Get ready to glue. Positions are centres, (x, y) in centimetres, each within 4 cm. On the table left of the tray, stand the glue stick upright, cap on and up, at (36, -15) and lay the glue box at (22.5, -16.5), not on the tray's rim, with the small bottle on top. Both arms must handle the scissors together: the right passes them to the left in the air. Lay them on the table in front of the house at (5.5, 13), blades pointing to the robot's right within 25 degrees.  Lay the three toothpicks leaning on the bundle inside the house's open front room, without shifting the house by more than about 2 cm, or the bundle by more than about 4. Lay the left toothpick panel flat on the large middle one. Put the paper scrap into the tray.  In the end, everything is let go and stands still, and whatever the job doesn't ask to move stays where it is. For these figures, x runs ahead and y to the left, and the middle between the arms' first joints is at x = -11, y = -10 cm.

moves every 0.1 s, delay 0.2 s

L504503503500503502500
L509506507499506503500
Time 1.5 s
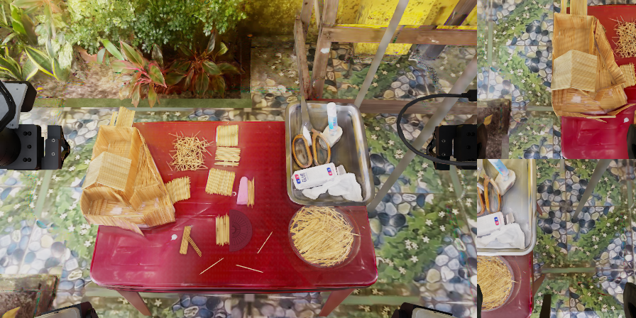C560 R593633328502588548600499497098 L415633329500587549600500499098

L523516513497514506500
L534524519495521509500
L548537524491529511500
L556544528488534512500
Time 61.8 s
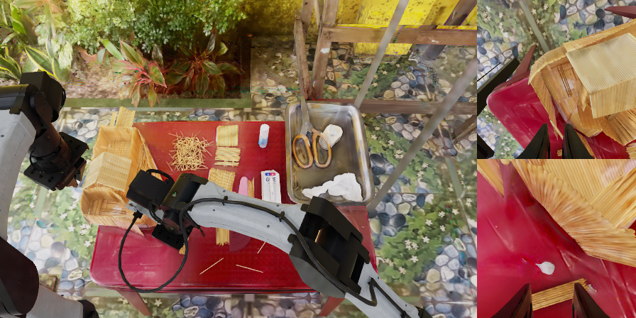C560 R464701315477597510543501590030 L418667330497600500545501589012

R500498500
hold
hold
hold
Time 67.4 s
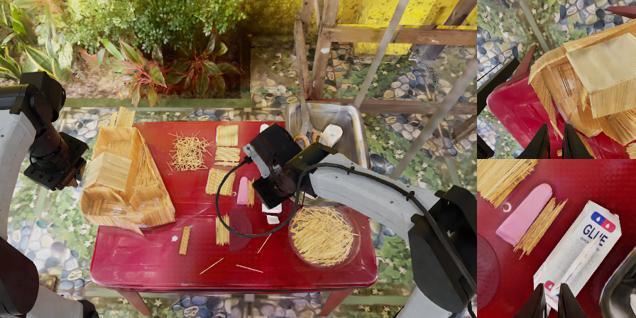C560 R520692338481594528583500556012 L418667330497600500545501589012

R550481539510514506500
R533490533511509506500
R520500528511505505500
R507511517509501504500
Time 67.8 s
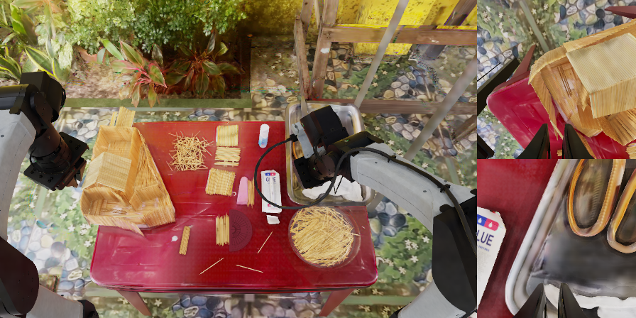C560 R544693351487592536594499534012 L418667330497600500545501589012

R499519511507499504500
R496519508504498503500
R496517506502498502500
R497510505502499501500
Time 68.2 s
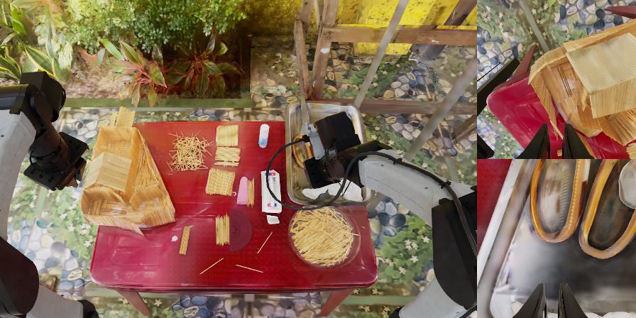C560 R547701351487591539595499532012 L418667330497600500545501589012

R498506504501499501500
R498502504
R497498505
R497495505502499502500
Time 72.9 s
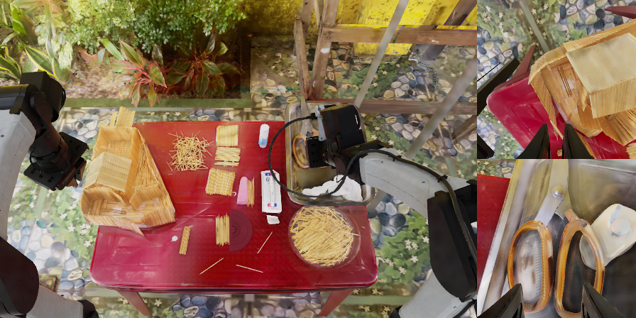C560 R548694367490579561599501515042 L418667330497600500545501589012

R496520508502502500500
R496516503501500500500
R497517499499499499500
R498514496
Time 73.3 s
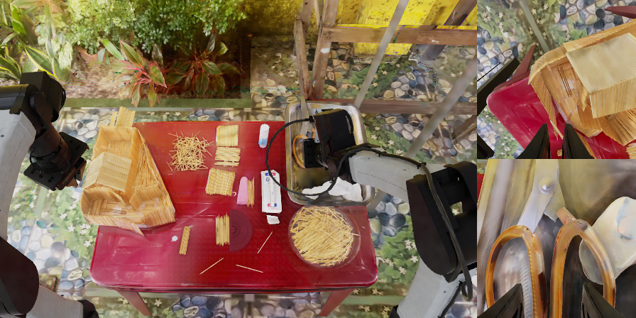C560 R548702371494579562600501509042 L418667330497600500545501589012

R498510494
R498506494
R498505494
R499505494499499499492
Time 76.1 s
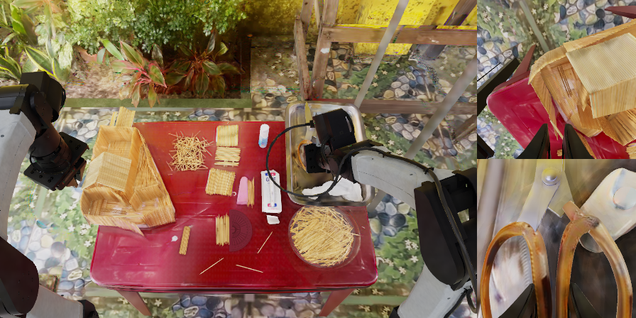C560 R550698363497585553599498510023 L418667330497600500545501589012

R454448466511499505490 L538496514504514501508
R446478456508498504490 L554493519506521501514
R446497450504498503490 L562491524508525502510
R449501450504498503490 L568491526508528502514
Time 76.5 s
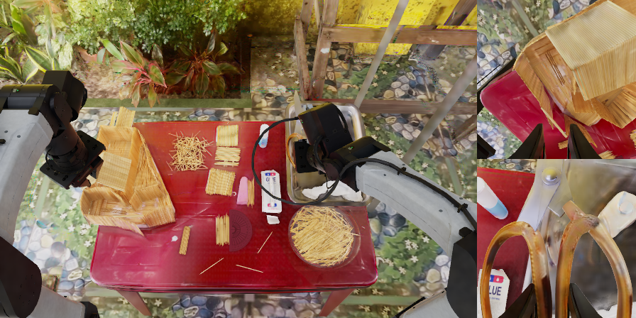C560 R537679353492581559599499514023 L428666331497600502557500583021

R449497452505499504490 L569492526508529502510
R450494456506498504490 L569492527508530502514
R449494458505498504490 L569492528508531503510
R458497467504498503490 L566493528509528502513
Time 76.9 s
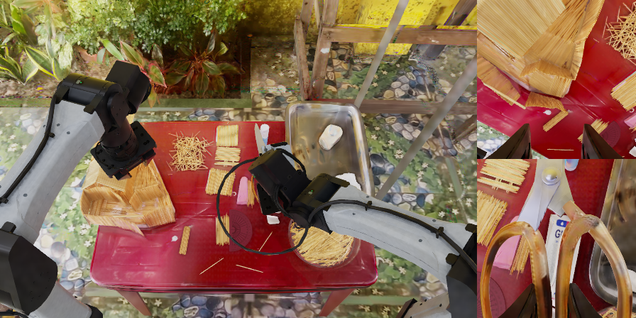C560 R517685333487582556597498525023 L452664337499600509580495560039

R464499474503498502490 L562496526509525501509
R472492487504499503490 L551505522507515500506
R477486495505499504490 L545511521507507500500
R484483503505501504490 L536519517505502500500
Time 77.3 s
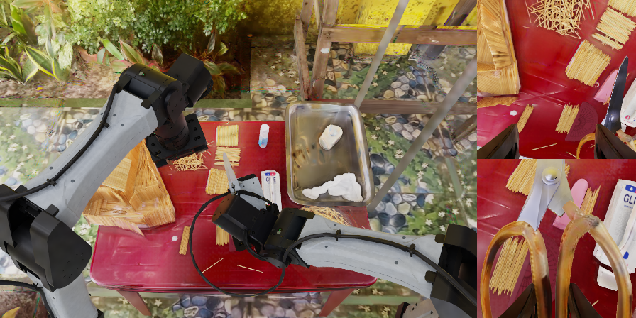C560 R503689318482582554594498534023 L474663343503599515594492534054

R489483507505502504490 L531524514504500500500
R491483510504503504490 L520520509503500500500
R493484510504503503490 L512516506502500501500
R493484510504503503490 L505511504
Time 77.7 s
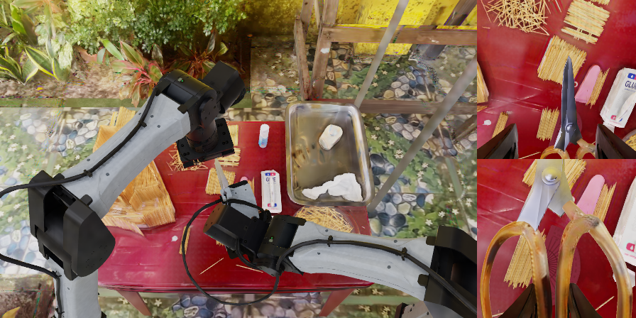C560 R501689316481582554593498536023 L487670345504599517596491527055

R493485509504502503490 L502507504
R495487508504502503490 L501507504
R498492505503501502490 L500506504
R499495503 L500506503
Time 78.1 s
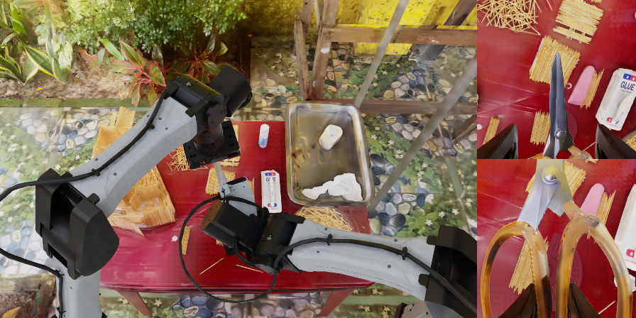C560 R499687317480581556594499535023 L488671345504598517596491526055

R498496502 L500506503
R498496501 L500506503
R498497501 L500504502
R498497501 L500502501
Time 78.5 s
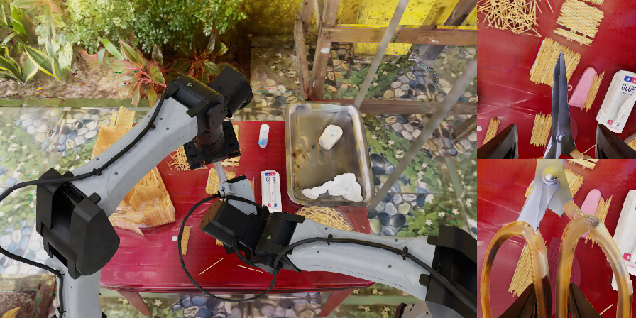C560 R499686318481580557594498534023 L488671346503598518596492527055

R498497501
R499498500
hold
hold
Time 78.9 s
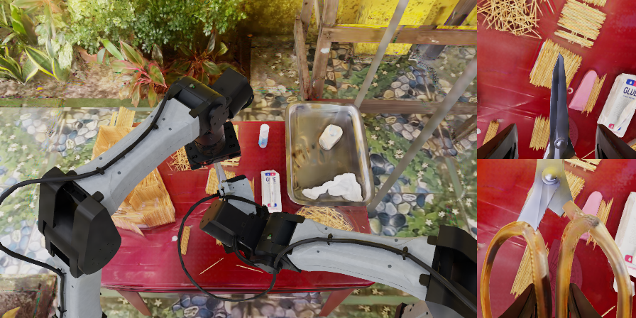C560 R499686318480579557594499534023 L488673346502598518596493527055

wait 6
L503504505501498499493
L506509509503497498493
L506518511502497498489
L505526510501497499493
L501525506500498500494
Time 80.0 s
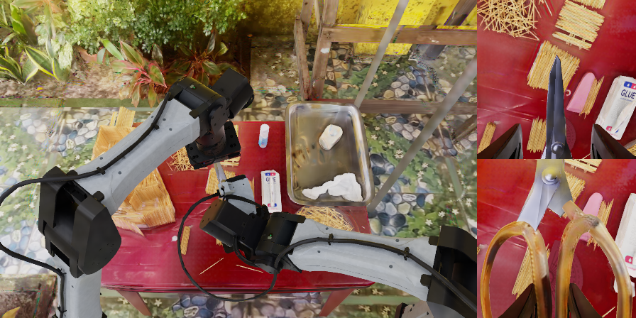C560 R498685318479579558594500534023 L489674347503598519595491529046

L498523503498499501500
L498513502
L500507503
L501504503
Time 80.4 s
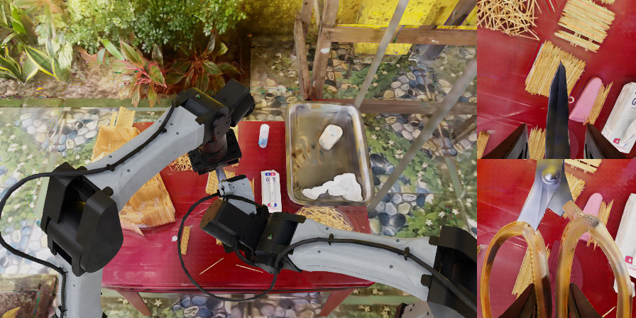C560 R498685318479579558594500534023 L489681347502598517595493530041

L501503502
L500503502500500500460
L500503502500500500460
L500503502500500500481
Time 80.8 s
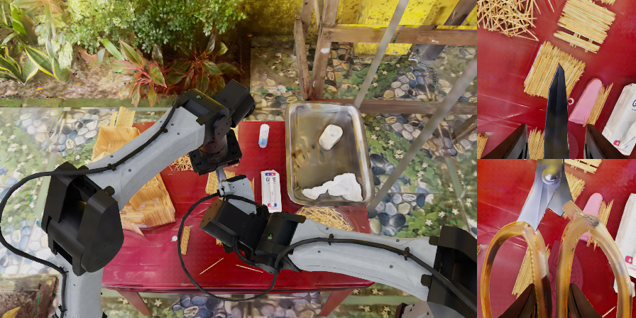C560 R498685318479579558594500534023 L489681347502598518595493530030

L501503502500500500483
L501503502500500500483
L501503501500500500483
L501502501
L501501502
L501501502
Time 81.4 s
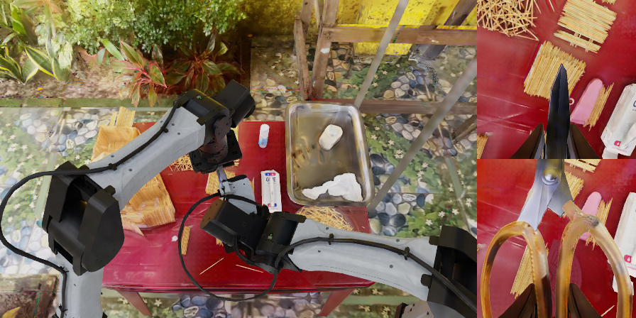C560 R499685318480579557594499534023 L489682347502598517595493530018

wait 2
R499499501 L500499502
R499499501 L500499502
L500499502
R499499501 L500499502
R499499501 L499499502
R499499501 L499499502
R498498501
R499499501
R499498501
R499499501
hold
R499498500
R499499500500501500514
R499499500500501500514
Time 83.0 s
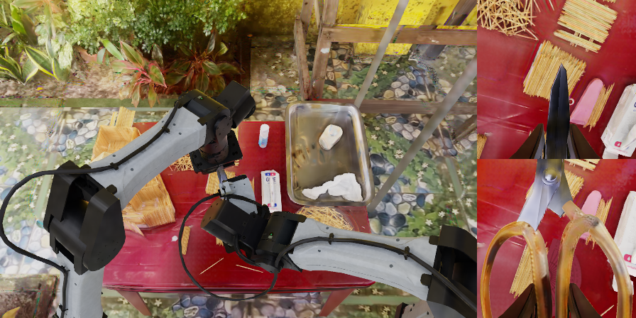C560 R499686318480580557594499534023 L489682347502599517595493530018

R499499500500500500510
R504503497498500498500 L501497495
R506506496497500496500 L501495493497500498490
R507507495497500496500 L501495493497500498490
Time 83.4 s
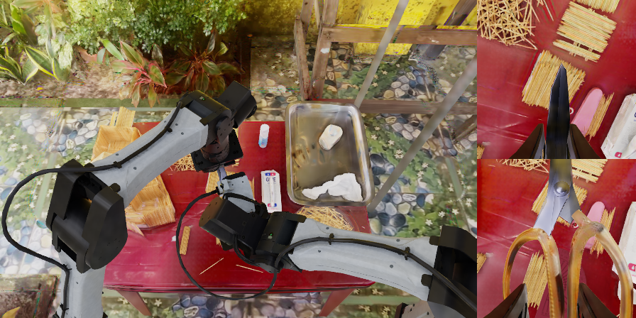C560 R497684320477577560594502534036 L489683349500598520595494530018

R506507496497500496500 L501495494498501498490
R505506496497500497500 L501495495
R503505497 L501495496
R501503498 L501495497
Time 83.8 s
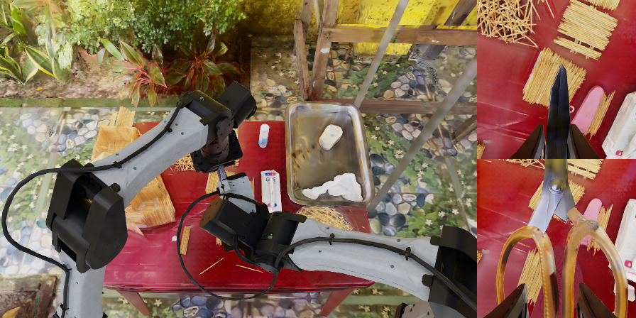C560 R498684319479578559594500534036 L489684349500598519595494530018

R502504498498500499500 L501495498
R504505498498501498500 L500495499
R508494492498501497500 L500495500
R511483487497501497500 L500496500
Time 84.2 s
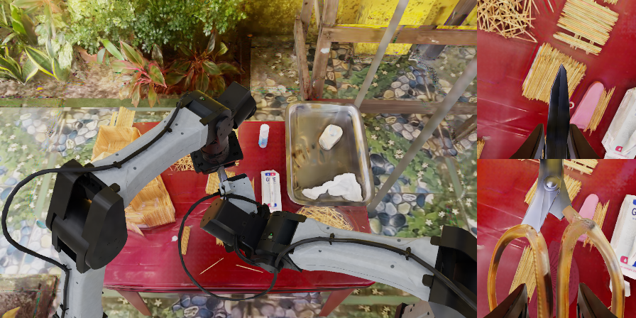C560 R499685319481579558594498534036 L489683348501599517595494530018

R513470485498499498500
R516462485499498500500 L500501501500502500490
R534466489499497500500 L500501499500508501490
R549475492498495498500 L500501496500513501490
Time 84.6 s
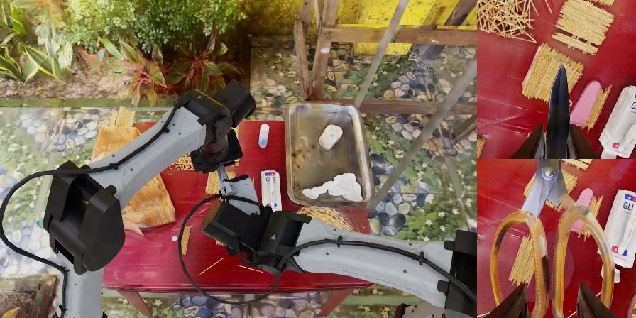C560 R502677315481580557594497535036 L489682348502598518595492530018

R567483494497494496500 L496502489500524502490
R578490495496494494500 L492503482500532503490
R576493495496494494500 L487504473499541504490
R570493495496494495500 L485504470499547504490
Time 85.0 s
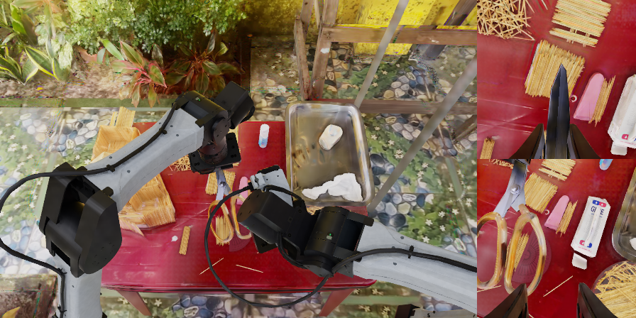C560 R519665314478579557593500536036 L488682344503599517599494512018

R557496496497495496500 L483505467499549504490
R546499497497497497500 L482505466499550504490
R531504498497498498500 L482506466498549504490
R521506500498500498500 L482507467498549505490
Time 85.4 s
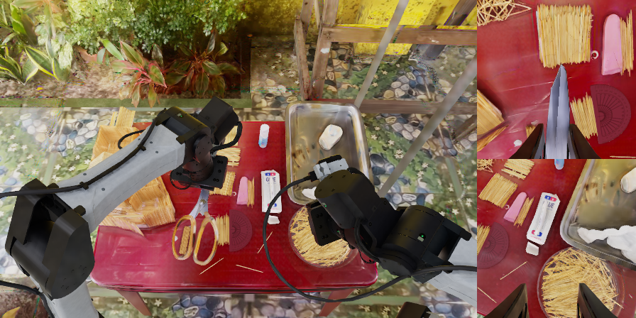C560 R538659314478578559594501535036 L482682334506599513597498474018

R510509499497499498500 L481508466498549505490
R503510498497499498500 L480509464497549505490
R501510498497499499500 L480508464497549505490
R500510499 L480507463496549505490
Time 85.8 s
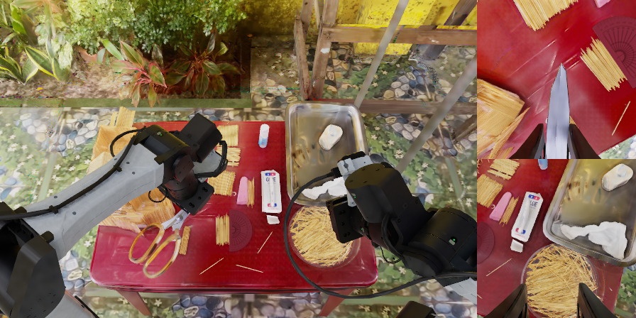C560 R545657315479578559594500533036 L475682324507599509575501433018

R499509499 L480508462496548506490
R500509500 L480509461495548506490
R499508500 L483512467496544506490
R499505501 L486514471497541505490
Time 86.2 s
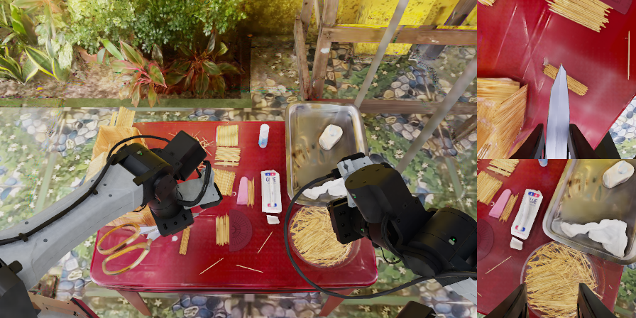C560 R546658314479579558594500533036 L468682314506600506538503408018

R498502501 L491521479499529503490
R498501502 L494527485501518501490
R499500502 L497537493502509499490
L499544498503504498490
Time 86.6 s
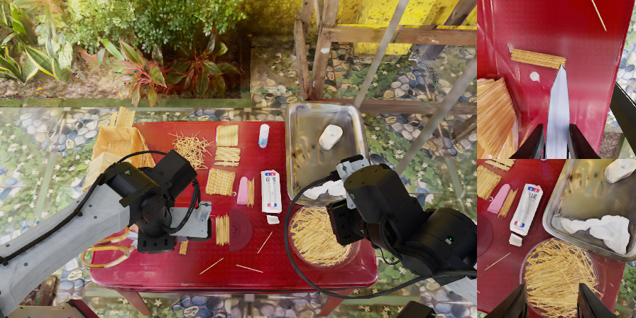C560 R546659314479580557594500534036 L462685305504600503504503400018

L498546499501501499490
L497543498501500500490
L498535499500501500490
L498530498498501501490
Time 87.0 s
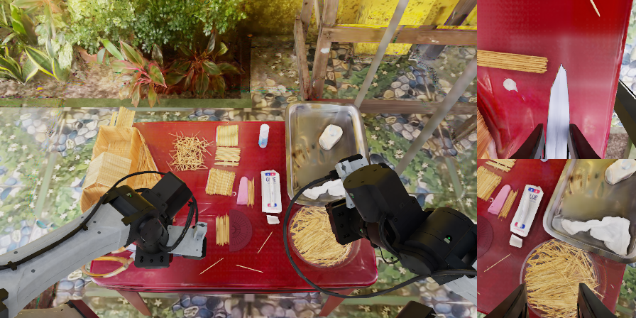C560 R545659314479579557594500534036 L460697302504600503499503400018

L497525496497501503490
L495523494496500503490
L495518493496500503490
L495514494496500503490
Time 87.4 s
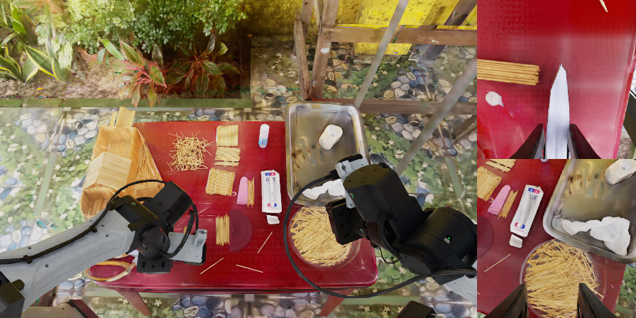C560 R545659314479579557594500534036 L459704301504600503499503400018

L497510496497500503490
L497510496497500503490
L496510496497500503527
L496509496497500502527
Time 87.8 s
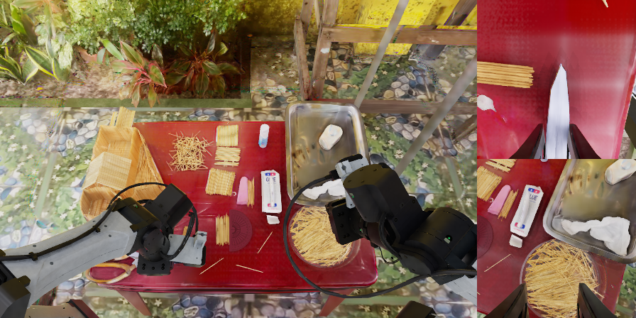C560 R545659314479579557594500534036 L459705301503600502499502400018

L496508496497500502522
L497505497
L498503498
L499501499
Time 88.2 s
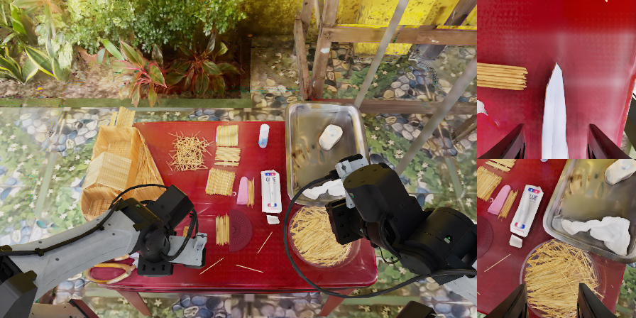C560 R545659314479579557594500534036 L458707300502600500499500400044

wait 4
L502495501502500498500
L503489501503500496500
L507473504508501490500
L511459505511502485500
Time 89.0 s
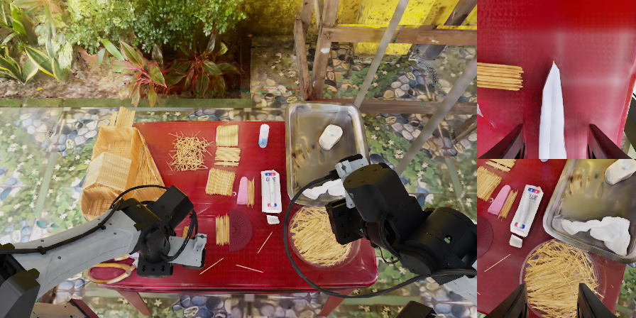C560 R545659314479579557594500534036 L458707300502600500499500400044

R499500500501499500500 L503450502511499483500
R498499500 L494448499508496484500
R491500500501494499500 L471451499500486490500
R483501501501489499500 L455454501493478495500
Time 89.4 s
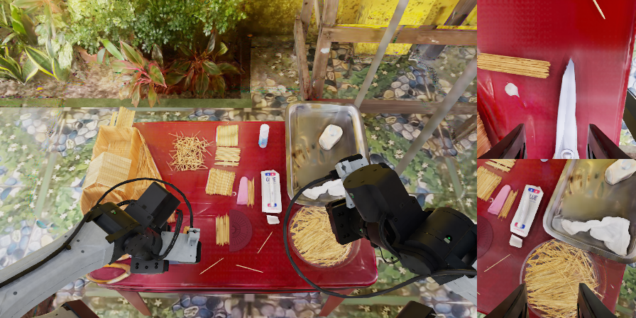C560 R545659314479579557594500534036 L459696302515598513501513401044

R466506500501479497500 L443457505489472498500
R450510498500470496500 L440460504489471499500
R435516496499460494500 L439461505489471498500
R426519495498455493500 L439462505489470498500
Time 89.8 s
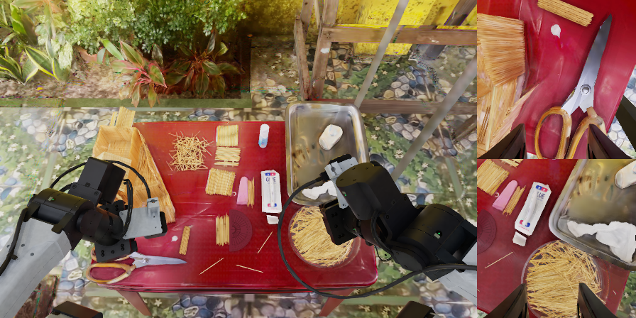C560 R539662314475581552588497548036 L440681308515598516535510407044

R423519494497452493500 L443463507490471498500
R423519492496452493500 L447465508492472498500
R426520490495452493500 L456470508494477498500
R428521488494452492500 L462474507496481499500
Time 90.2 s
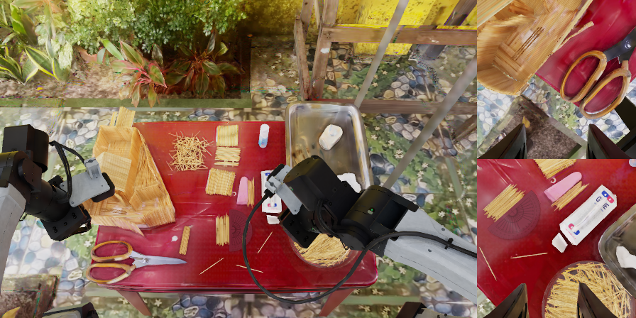C560 R521671314467588535563492577036 L420671312510599512564503423044

R431523486493451491500 L475481505497487499500
R436525484491451489500 L483485505499491500500
R440527484491454489500 L493490502499495500500
R443529485491456488500 L498493500500497500500
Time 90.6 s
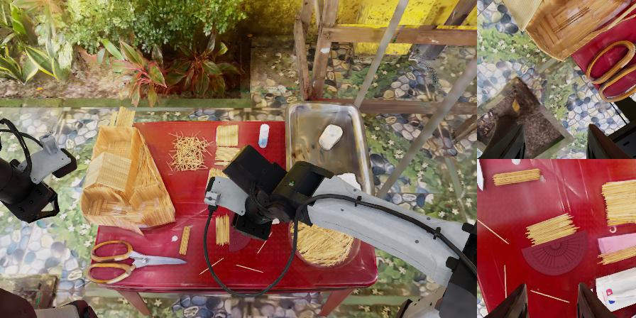C560 R495680315466593511516494599036 L407664317509599510578500438044

R447535486493465489495 L500494499
R449541488496473489495 L500494500
R462541485496481490493 L500494500
R470538485497485491500 L500494500
